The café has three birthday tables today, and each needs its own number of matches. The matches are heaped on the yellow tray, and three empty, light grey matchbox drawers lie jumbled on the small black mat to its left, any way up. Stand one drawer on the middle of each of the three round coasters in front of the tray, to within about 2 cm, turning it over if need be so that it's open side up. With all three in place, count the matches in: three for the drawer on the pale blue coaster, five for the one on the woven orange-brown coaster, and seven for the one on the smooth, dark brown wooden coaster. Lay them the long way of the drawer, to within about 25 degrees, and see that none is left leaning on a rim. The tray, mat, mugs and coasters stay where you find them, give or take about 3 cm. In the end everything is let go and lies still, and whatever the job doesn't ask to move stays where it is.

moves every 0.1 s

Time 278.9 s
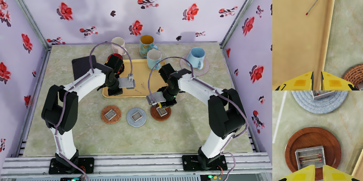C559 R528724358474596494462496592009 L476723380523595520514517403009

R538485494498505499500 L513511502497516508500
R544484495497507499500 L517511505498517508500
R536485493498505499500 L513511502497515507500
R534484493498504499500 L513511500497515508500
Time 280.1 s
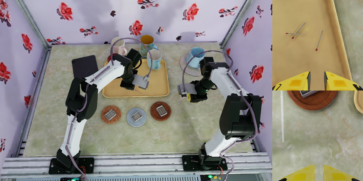C559 R563717363474596496487501599009 L493726389520597514472520406017

R505486493 L514515498496518510500
R500487493 L515515500496518510500
R500487495 L508516494495514509500
R500487495 L501520490494511510500
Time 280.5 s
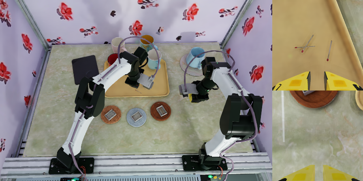C559 R564717362474596495487501599009 L499726392519597514459520411017

R500487496 L497522489493509509500
R500488496 L499522491494508509500
R500491497 L500523491494507508500
R500496498 L500522491494507508500
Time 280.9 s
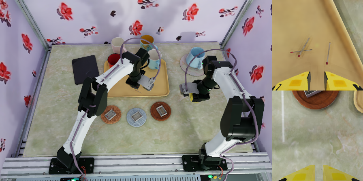C559 R564713361474596496486500599009 L500730392515598510453516413017

L500521491494506508500
L500520491494506508500
R501501501 L498519490494505508500
R502501501 L497517489494505507500
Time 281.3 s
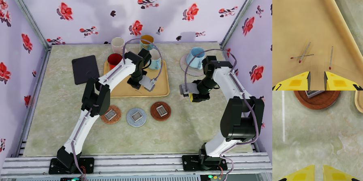C559 R564713361474597495486501599009 L501732393514599509450515415017

R501501501 L496515488495504506500
L496514489495503506500
L496513489495503506500
L496513489495503506500
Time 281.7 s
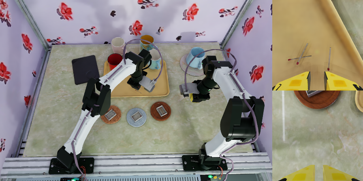C559 R564713361475597496486501599009 L501733392512599507448512416017

L496512491496502505500
L497508493497501503500
L498503497
L498501499
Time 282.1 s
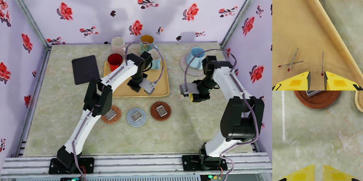C559 R564713361475597496486501599009 L500735390509600504446508416017

hold
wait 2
L496504503
L492507506499499501500
L493510504
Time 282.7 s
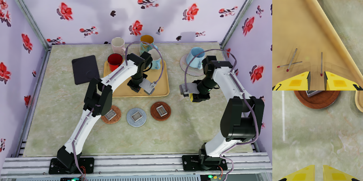C559 R564713361475597496486501599009 L500736390508600503446507416017

L495513502498499502500
L495513502
L495514501498499502500
L495510502
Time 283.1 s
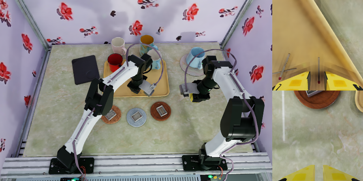C559 R564713361475597496486501599009 L499739390507600501445505416017

L496508503
L496505503
L496505503
L496505503
L496505503
L496505503499499500483
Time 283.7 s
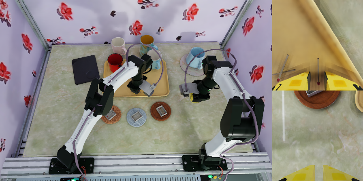C559 R564713361475597496486501599009 L499740389506600501445504416011

L497504503499499500483
L498503504500499500495
L500503503
L501496503502500499500
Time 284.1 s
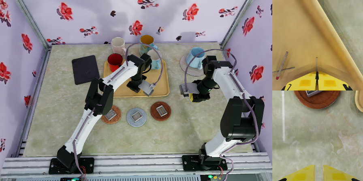C559 R564713361475597496486501599009 L499740390506600500446504416001

L501489504503500498500
L501480504504500497500
L502471505506500496500
L499470501505499496500
L496469498505499497500
L495467496504499497500
L497466497504500497500
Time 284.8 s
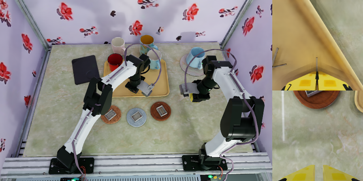C559 R564713361475597496486501599009 L496740389505600499446502416001

L499465497505500496500
L499464495505500496500
L499463495505501496500
L501464499506501496500
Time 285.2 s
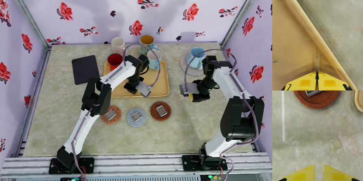C559 R564713361475597496486501599009 L494739386504600497446500416001

L503466501506500495500
L503468501506500496500
L504468502506500495500
L504468502506500495500
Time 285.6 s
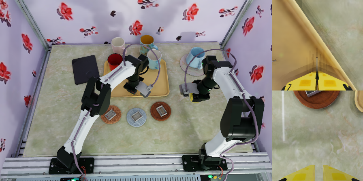C559 R564713361475597496486501599009 L494738386504600497446500416001

L505467502506500495500
L505469503506500495500
L505476503505500496500
L504486501503500498500
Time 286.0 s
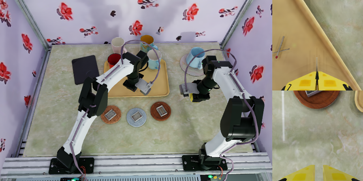C559 R564713361475597496486501599009 L494731387507600502446505416001

L502496499
L502502499
L501503499
L501503499
L501502500
L500502500
L500502500
L500502500
L500502500
L500502500
L500502500
L500502500
L494502495500494498500
L489501489500487497500
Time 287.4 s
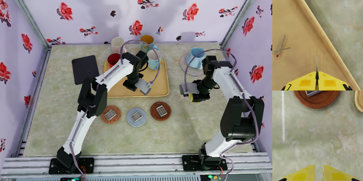C559 R564713361475597496486501599009 L493732385506600501448505414001

L484498483500481495500
L487487486504476491500
L488481489506473488500
L488482490506471487500
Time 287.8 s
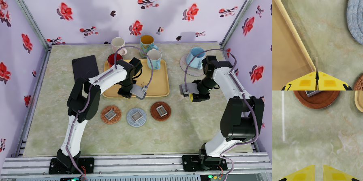C559 R564713361475597496486501599009 L486733377507600502468504405001

L489487490505471487500
L489490489504471488500
L489491488504471488500
L489490488504471488500
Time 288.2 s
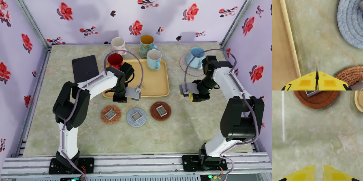C559 R564713361475597496486501599009 L479732370512599507496507400001

L488489488505471487500
L488489488505471487500
L488490489504471487500
L489490489504471488500
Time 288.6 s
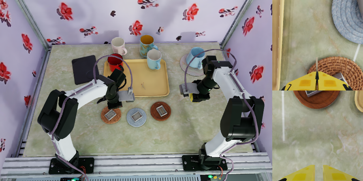C559 R564713361475597496486501599009 L472731363515598512524508403001

L488492489504471488500
L487492487504471488500
L487492488504472489500
L488492492504474489500
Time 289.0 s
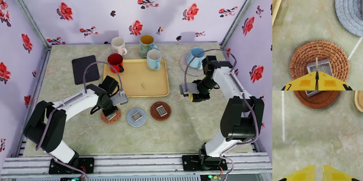C559 R564713361475597496486501599009 L466730356518597518550507414001

L492492496504478491500
L494498499503484494500
L497502501501488496500
L497505502501492498500
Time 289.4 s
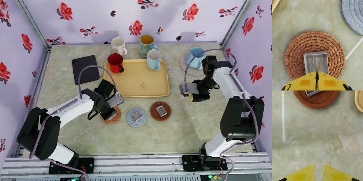C559 R564713361475597496486501599009 L464730353519596520563504422001

L497505503501493499500
L497505502501494499500
L497506502500495499500
L496507501500495500500
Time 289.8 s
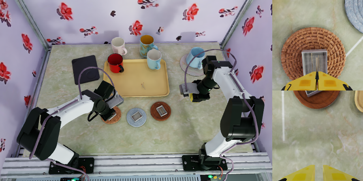C559 R564713361475597496486501599009 L463732352518596519566502425001

L497506502501496500500
L498505503501497500500
L499504504
L499503505
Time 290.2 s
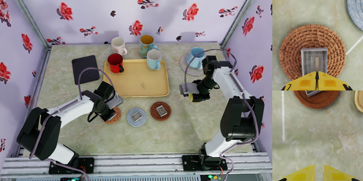C559 R564713361475597496486501599009 L463733351518597518568501427001

L499503505
L499503504
L499503504
L499502502
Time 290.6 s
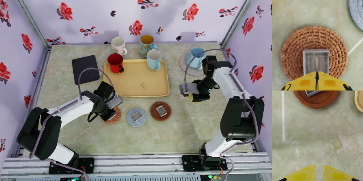C559 R564713361475597496486501599009 L463733352518596520568502427001

L499502502
hold
hold
hold
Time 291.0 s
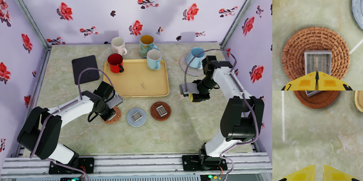C559 R564713361475597496486501599009 L463733353518596520569503427001

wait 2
L499503499498500501500
L499507498497500501500
L497509496496499502500
L496508495497500501500
L497505496
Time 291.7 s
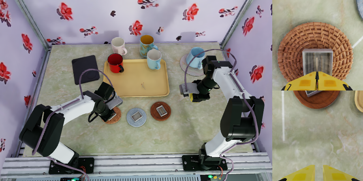C559 R564713361475597496486501599009 L461736352516597517569501428001

L498502497
hold
hold
L501499500500500500514
L501498500500500500509
